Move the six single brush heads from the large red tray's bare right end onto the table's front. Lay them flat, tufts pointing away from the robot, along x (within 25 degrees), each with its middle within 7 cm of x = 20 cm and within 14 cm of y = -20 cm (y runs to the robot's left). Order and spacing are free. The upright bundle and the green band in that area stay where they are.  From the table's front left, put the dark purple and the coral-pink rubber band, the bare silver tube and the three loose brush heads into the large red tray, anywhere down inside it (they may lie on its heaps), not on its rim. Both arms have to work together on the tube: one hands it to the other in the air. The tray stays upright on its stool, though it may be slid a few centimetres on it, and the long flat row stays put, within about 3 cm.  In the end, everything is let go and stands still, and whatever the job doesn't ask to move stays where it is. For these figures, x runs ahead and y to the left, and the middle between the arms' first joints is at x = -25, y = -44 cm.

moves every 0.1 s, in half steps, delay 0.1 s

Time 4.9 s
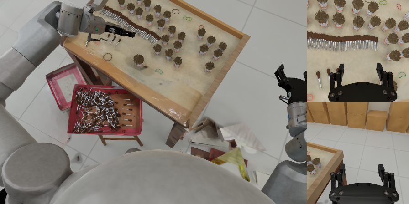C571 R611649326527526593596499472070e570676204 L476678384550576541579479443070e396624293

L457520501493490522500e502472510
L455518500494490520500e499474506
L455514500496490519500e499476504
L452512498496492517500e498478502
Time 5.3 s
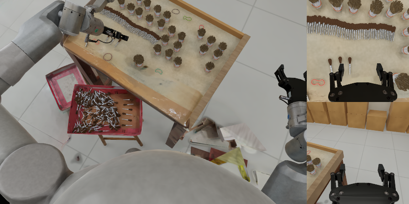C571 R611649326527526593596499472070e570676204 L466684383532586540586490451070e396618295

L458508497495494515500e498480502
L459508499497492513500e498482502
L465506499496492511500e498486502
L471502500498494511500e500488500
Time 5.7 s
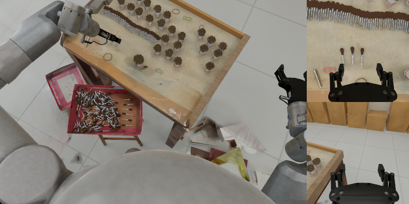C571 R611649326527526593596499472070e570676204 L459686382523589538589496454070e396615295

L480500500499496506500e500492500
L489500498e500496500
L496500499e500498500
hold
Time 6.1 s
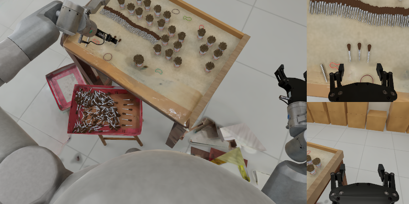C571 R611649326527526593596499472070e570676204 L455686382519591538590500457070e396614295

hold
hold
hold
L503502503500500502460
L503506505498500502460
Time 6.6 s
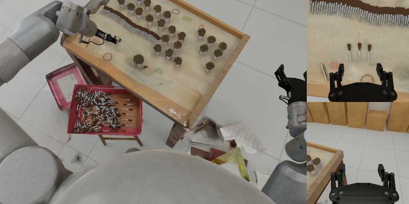C571 R611649326527526593596499472070e570676204 L455686382519591538590500457064e396614295

L504508507498500500460
L504506509500500500474
L502506508500500500486
L501508506500500500495
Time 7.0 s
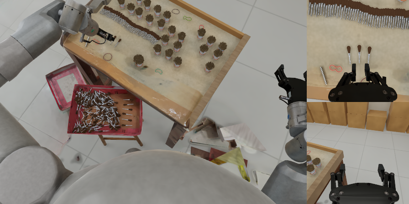C571 R611649326527526593596499472070e570676204 L456687384518591538590500456016e397614297

L501510506
L504510507
L504510507
L501508506e508490508
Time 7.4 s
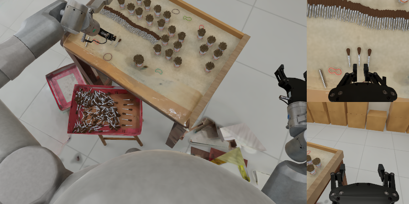C571 R611649326527526593596499472070e570676204 L457689385519591538590500456014e398614298

L501508506e508488508
L502504510
L504504509
L502508508
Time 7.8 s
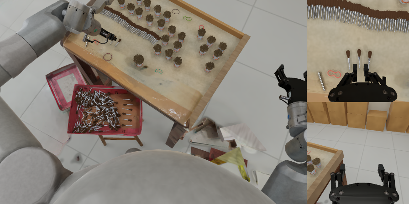C571 R611649326527526593596499472070e570676204 L458690386518591538590500456014e400613299

L501508506
L501510504
L501512504
L501512504
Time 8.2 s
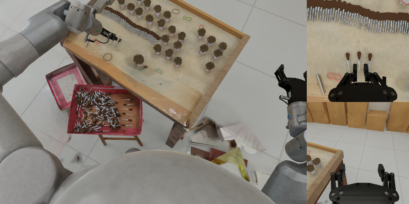C571 R611649326527526593596499472070e570676204 L458692387519591538590500456014e401614300

L501512504
L501510504
L498510502
L498512502e508492507
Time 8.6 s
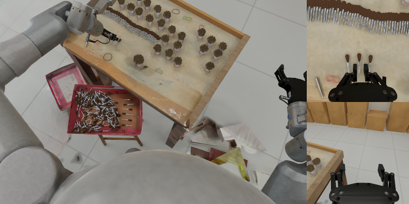C571 R611649326527526593596499472070e570676204 L459693388519591538590500456014e402614301

L498514502e508492507
L499510504
L501506504
L500508500
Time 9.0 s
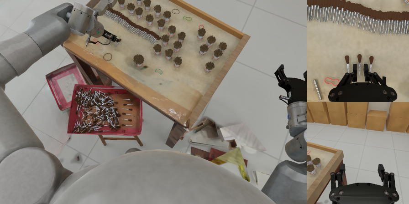C571 R611649326527526593596499472070e570676204 L459696388519591538590500456014e402613301

L500510500
L498512500
L498512500
L498512500
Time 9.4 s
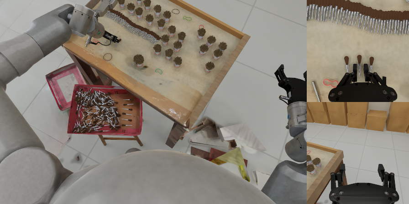C571 R611649326527526593596499472070e570676204 L459697388519591538590500456014e403614302

L498512500
L498512500
L498512498
L500500500
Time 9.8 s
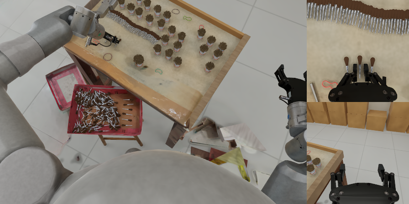C571 R611649326527526593596499472070e570676204 L459699389519590539590500457014e403614302

L500500500
hold
hold
hold
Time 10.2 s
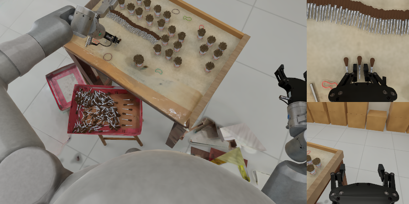C571 R611649326527526593596499472070e570676204 L459699389518591538590500456014e403614302

hold
L498504500502500500494
L500506500502500500494
L500506498
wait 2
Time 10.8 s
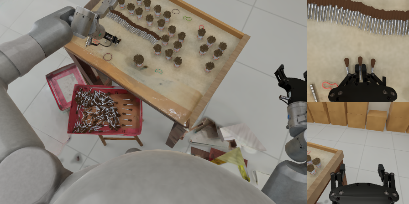C571 R611649326527526593596499472070e570676204 L459699389519590539590500457005e403614302

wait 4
L500502498498500500495
L500502498498500500495
hold
hold
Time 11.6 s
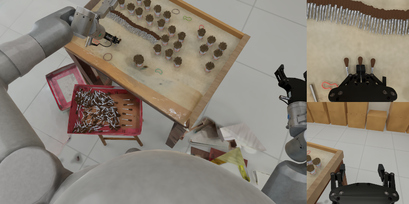C571 R611649326527526593596499472070e570676204 L459699389518590539590500457001e403614302

L497486497
L496472493
L491448488
L490432484
L492452493
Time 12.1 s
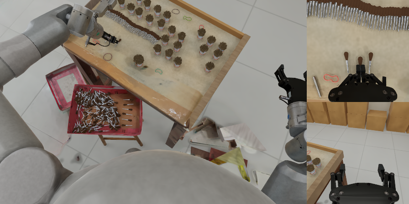C571 R611649326527526593596499472070e570676204 L458694385518591537590500456001e401613300

L498478502
L498492502
L498494502
L499494504
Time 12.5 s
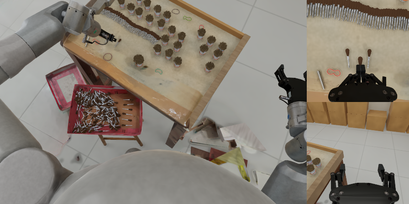C571 R611649326527526593596499472070e570676204 L457690385518591538590500456002e399612299

L501494504
L501494504
hold
hold
hold
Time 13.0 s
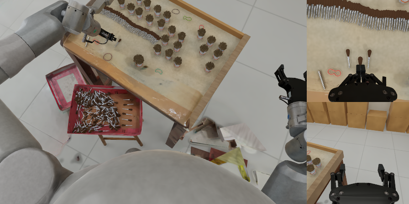C571 R611649326527526593596499472070e570676204 L457689385518591538590500457002e398611297

hold
L497498476500508500500
L494496452500516500500
L489498433500520500500
L488498427500522500500
L489498423498524500500
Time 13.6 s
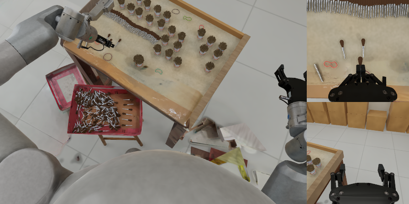C571 R611649326527526593596499472070e570676204 L457689376523590536584500446002e393611293

L493500448498516500500
L493502450498516500500
L492504436500522500500
L489506423498526500500
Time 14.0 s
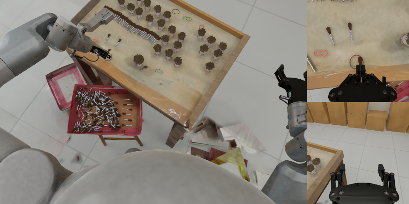C571 R611649326527526593596499472070e570676204 L455688364527591532576501435002e387610285

L493506448498516500500
L493508450498516500500
L494512436500522502500
L492516424498524500500
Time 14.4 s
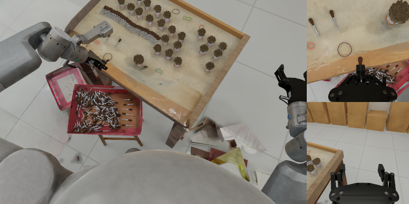C571 R611649326527526593596499472070e570676204 L454689352531591528565501424002e383609277

L492522424498526500500
L490528426498528502500
L493528430496526501500
L494538436496526501500
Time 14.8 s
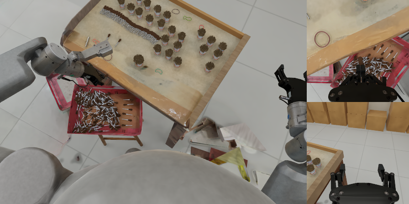C571 R611649326527526593596499472070e570676204 L452693339535591522549502413002e379608269

L493548440498528502500
L494546444497524503500
L497552449496524501500
L498560455496526501500
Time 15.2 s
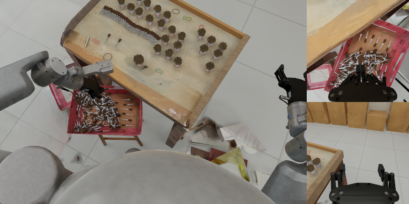C571 R611649326527526593596499472070e570676204 L452701328537592515532502405002e378607267

L496566456497526503500
L498568464497524503500
L497572466497524503500
L497574470497524503500
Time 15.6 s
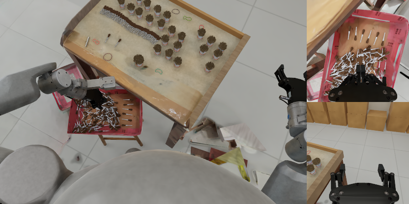C571 R611649326527526593596499472070e570676204 L452714321539592507515502401002e379608270

L497552476497514503500
L498546482498510502500
L499548486500512500500
L499550484498510500500
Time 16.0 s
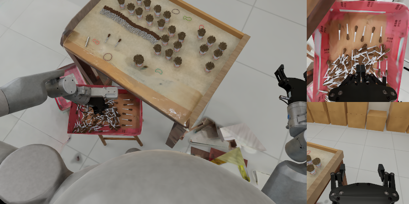C571 R611649326527526593596499472070e570676204 L452725318539592502503501400002e382611277

L497542486498508502500
L497534488498508502500
L498526490498506500500
L498520492
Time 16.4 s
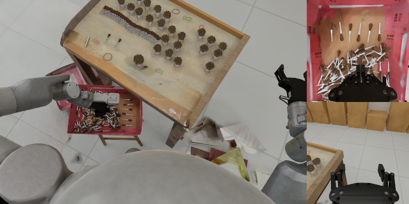C571 R611649326527526593596499472070e570676204 L452732316538592500498501400002e385613281

L497516495
L499514494
L499514494
L499514494500502500500
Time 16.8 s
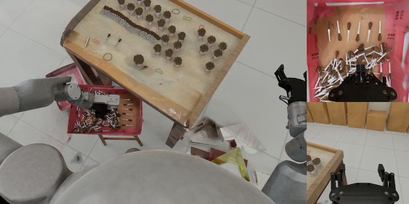C571 R611649326527526593596499472070e570676204 L452735316538592500498501400002e386614283

L499514496
L497514497
L497510495
L497504495
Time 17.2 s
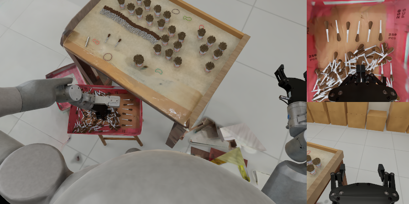C571 R611649326527526593596499472070e570676204 L452737316538592500497501400002e386614284

L499502496
hold
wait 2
L500502498498502500514
L500500498498502500512
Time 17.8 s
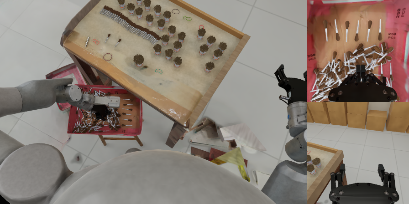C571 R611649326527526593596499472070e570676204 L451737315538593499497500400003e387615284

L500500500500500500509
hold
hold
hold
